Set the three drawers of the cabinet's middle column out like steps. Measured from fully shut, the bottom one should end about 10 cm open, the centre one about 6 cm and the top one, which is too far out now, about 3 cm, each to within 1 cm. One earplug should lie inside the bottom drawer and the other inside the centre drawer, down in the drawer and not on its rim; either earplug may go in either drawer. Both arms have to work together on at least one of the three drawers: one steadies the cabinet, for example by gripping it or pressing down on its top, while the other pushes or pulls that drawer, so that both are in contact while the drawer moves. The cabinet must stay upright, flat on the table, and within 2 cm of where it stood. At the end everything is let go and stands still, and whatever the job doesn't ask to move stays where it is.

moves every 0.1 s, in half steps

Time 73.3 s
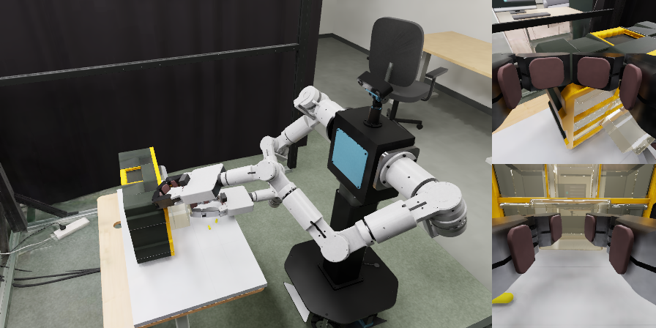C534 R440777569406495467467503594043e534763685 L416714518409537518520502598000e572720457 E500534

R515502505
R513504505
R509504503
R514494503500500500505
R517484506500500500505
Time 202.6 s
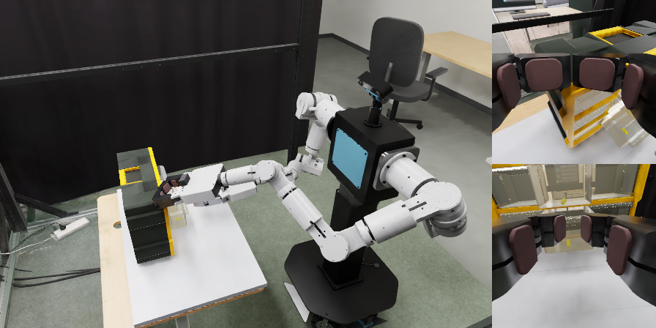C534 R443768574405515472473511596036e578784674 L416714518409537518520502598000e572720457 E500534

R500500500500500500507
hold
hold
hold
R497500503499500502508e501500503
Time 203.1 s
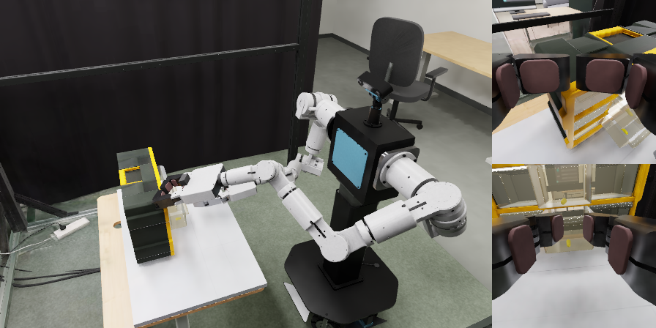C534 R443768573405515471473511596039e578784675 L416714518409537518520502598000e572720457 E500534

R490498511499504508500e503500510
R484502515499506515500e505500517
R486510510500502519500e508500526
R494522500501498520505e511498529
R501538490505492517507e511498529
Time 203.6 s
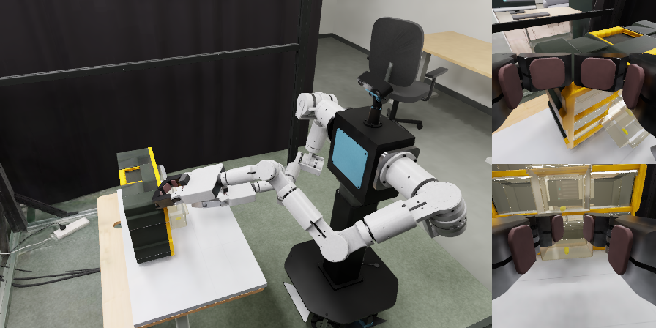C534 R442769573404500471471509595039e579784679 L416714518409537518520502598000e572720457 E500534

R509550480508490513500e509498529
R513552481507490509500e505498521
R511536487504492506500e505498515
R503518499502498501507e502500505
R499506502
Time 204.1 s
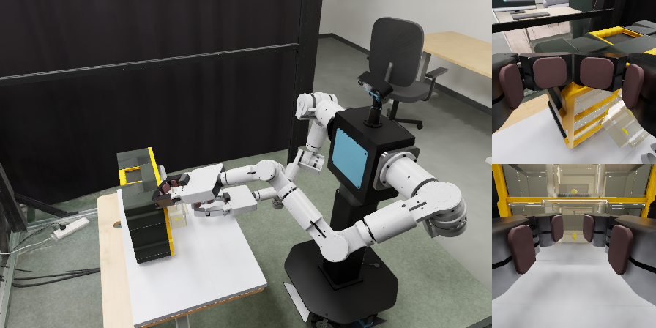C534 R444778570406495465465503594037e581784683 L416714518409537518520502598000e572720457 E500534

hold
hold
R501500498502500501507
R500500500500500500506
hold
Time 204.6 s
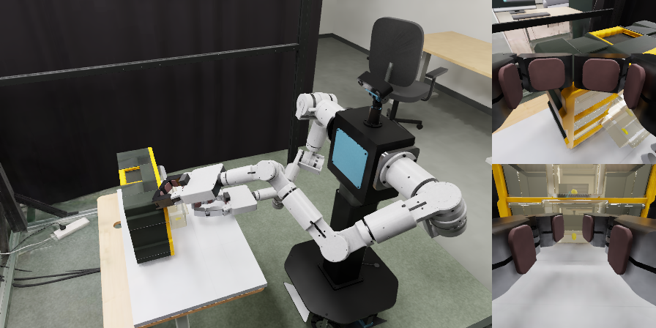C534 R444778570406495465465503594034e581784683 L416714518409537518520502598000e572720457 E500534

hold
R501500498500500500505
R500500500500500500508
hold
hold
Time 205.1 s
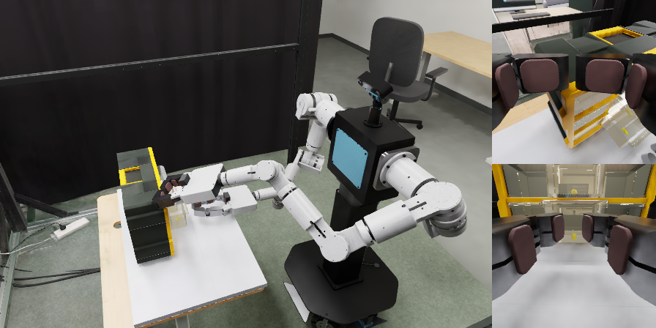C534 R444778570406495465465503594033e581784683 L416714518409537518520502598000e572720457 E500534

hold
R500500500500500500505
R500500500500500500507
hold
hold
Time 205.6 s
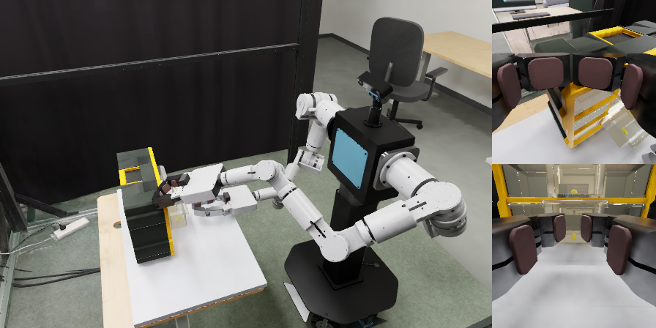C534 R444778570406495465465503594031e581784683 L416714518409537518520502598000e572720457 E500534

hold
R500500500500500500508
hold
hold
hold
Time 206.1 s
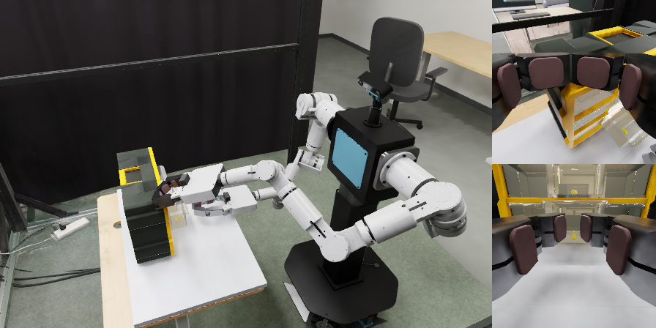C534 R444778570406495465465503594032e581784683 L416714518409537518520502598000e572720457 E500534

hold
R500500500500500500506
hold
hold
hold
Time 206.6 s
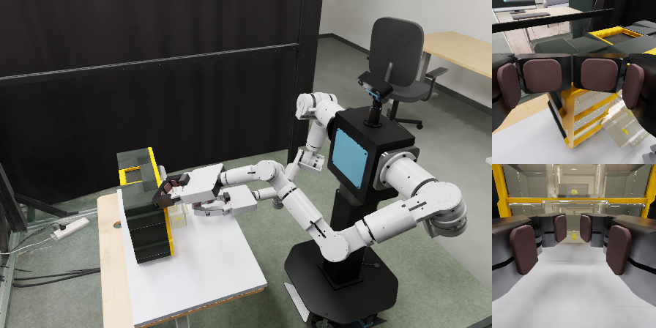C534 R444778570406495465465503594033e581784683 L416714518409537518520502598000e572720457 E500534

R500500500500500500507
R500502500500500500505
hold
hold
R500500500500500500505
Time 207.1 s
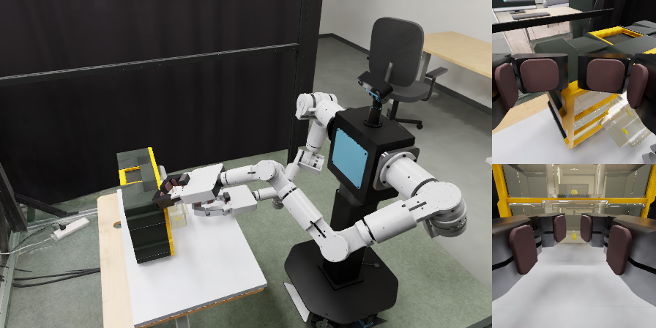C534 R444778570406495465465503594036e581784683 L416714518409537518520502598000e572720458 E500534

R500500500500500500507
hold
hold
hold
R500500500500500500507
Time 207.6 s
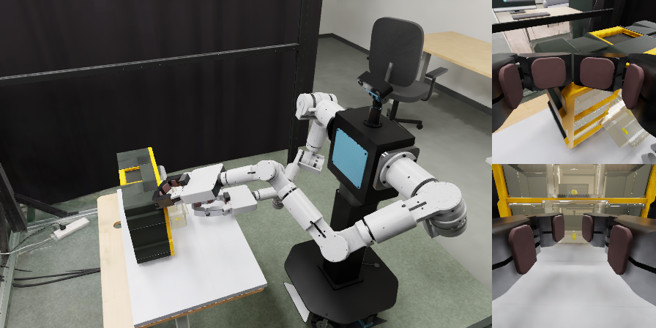C534 R444778570406495465465503594038e581784683 L416714518409537518520502598000e572720457 E500534

R500500500500500500505
hold
hold
R500500500500500500505
R500500500500500500506
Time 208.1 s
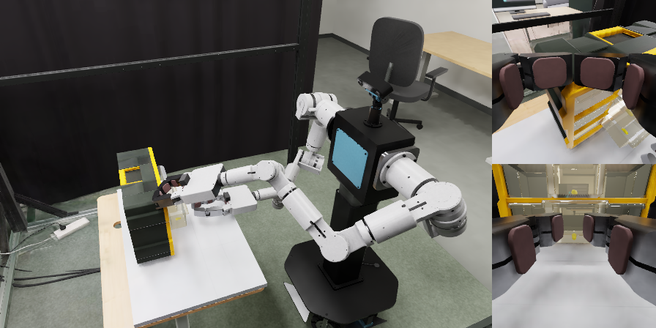C534 R444778570406495465465503594039e581784683 L416714518409537518520502598000e572720457 E500534

hold
hold
hold
R500500500500500500508
R500502500500500500506
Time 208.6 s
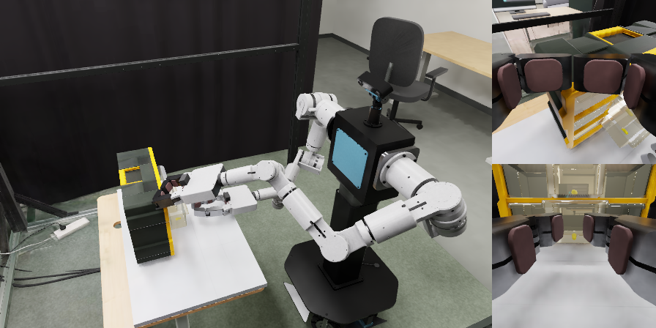C534 R444778570406495465465503594038e581784683 L416714518409537518520502598000e572720457 E500534

hold
hold
R500500500500500500505
R500500500500500500506
hold
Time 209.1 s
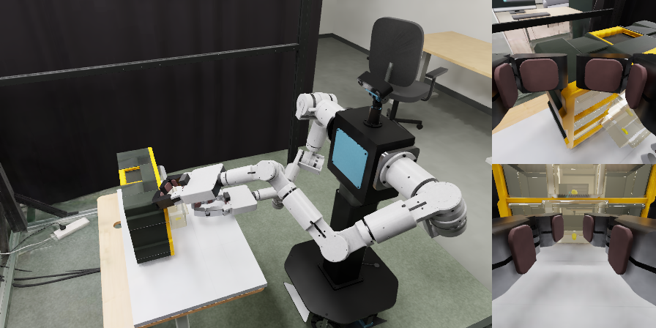C534 R444778570406495465465503594036e581784683 L416714518409537518520502598000e572720457 E500534

hold
hold
R500500500500500500508
hold
hold
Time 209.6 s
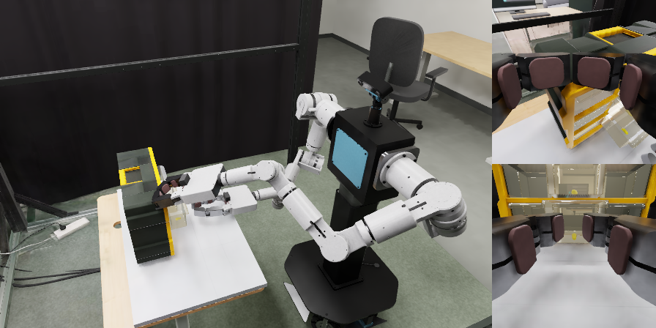C534 R444778570406495465465503594034e581784683 L416714518409537518520502598000e572720457 E500534

hold
hold
R500500500500500500506
hold
R492500497
